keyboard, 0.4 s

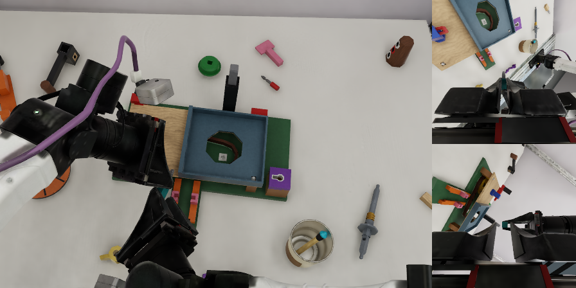R -60 685 233, -43 40 81, -55 -82 12, 36. L -55 671 269, 64 75 15, 73 -54 -41, 12. Camera 863, 4 90 44, 100 -4 0

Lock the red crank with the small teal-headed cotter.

R> w1 x36 L> x12
